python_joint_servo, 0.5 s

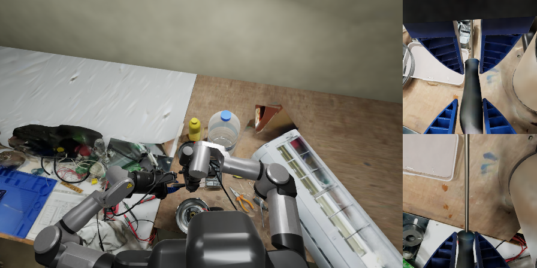R joints -84 -26 57 -90 -82 87 68, 340 83 160, -3 21 -98, -98 -17 0, 19. L joints -29 76 -26 -120 -79 -57 -46, 334 131 166, 12 -66 -74, -98 -17 0, 26. Camera 50 13 1150, 49 -1 -87, -3 -100 -1
right.servo_j([-1.464, -0.462, 1.001, -1.562, -1.423, 1.518, 1.185])
right.gripper.move(0.019)
left.servo_j([-0.500, 1.332, -0.453, -2.092, -1.377, -1.002, -0.801])
left.gripper.move(0.026)

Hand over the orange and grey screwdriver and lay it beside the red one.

right.servo_j([-1.463, -0.464, 1.001, -1.568, -1.422, 1.517, 1.188])
right.gripper.move(0.032)
left.gripper.move(0.000)
